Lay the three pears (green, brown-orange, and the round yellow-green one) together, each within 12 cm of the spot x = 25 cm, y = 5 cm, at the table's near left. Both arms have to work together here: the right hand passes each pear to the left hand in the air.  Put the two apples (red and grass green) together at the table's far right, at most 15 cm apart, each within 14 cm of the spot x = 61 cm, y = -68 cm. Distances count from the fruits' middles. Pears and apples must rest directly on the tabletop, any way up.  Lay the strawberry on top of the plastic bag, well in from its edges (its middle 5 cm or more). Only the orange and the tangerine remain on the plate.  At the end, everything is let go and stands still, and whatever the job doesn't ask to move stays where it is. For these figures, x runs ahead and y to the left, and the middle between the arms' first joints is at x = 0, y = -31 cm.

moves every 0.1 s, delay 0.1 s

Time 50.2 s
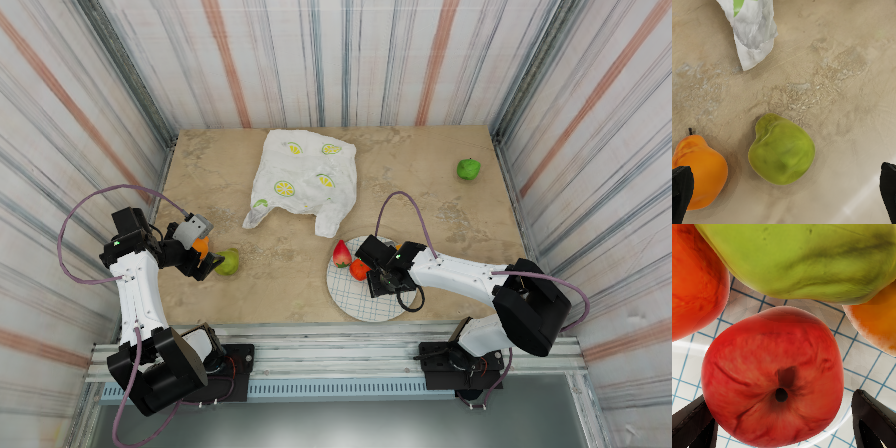C560 R530733340501597523598495519068 L419702350542578546576497435094

R491503511502500504500
R493502509501500503500
R495503507
R495503507
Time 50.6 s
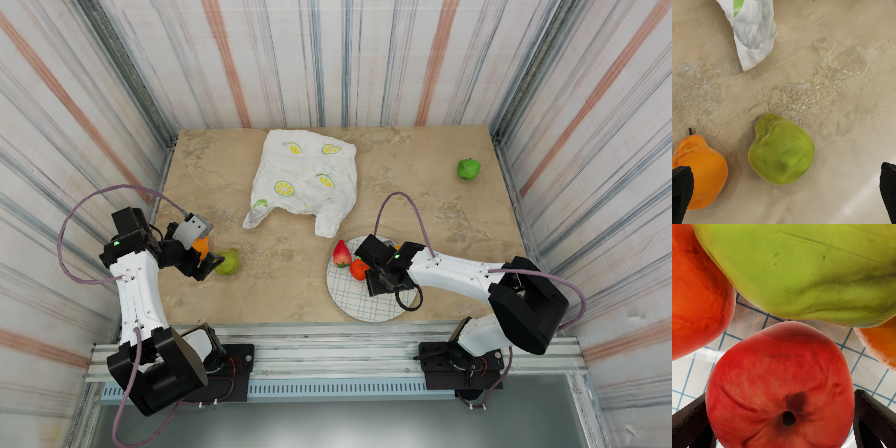C560 R529734341499597525598496519068 L419702350542578546576497435094

R495502505
R496501503
R496499502500499502477
R497499500500499501477
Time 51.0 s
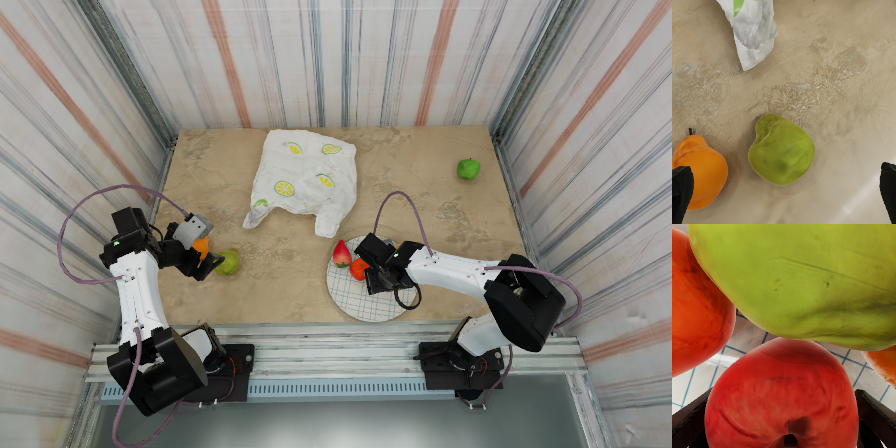C560 R529735343499597525598497519063 L419702350542578546576497435094

R498499500500500501488
R499499500500500500491
R499499499500500500491
R499499500500500500491
R499490500
R499481500
R499460500
